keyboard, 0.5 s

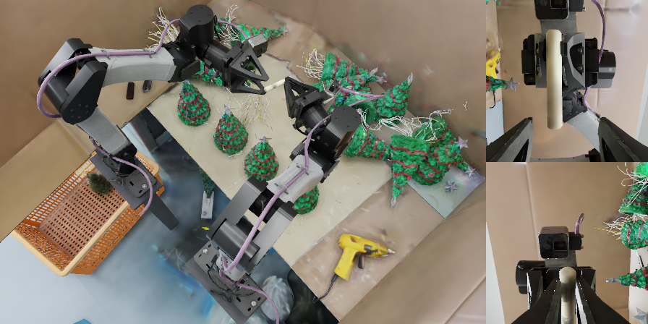R 105 701 460, -51 1 86, -3 100 -4, 10. L 42 690 454, 81 2 -59, 3 -100 2, 46. Camera 989, 0 93 36, 100 0 0

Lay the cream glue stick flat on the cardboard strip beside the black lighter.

R> f1 x10 L> d1 s1
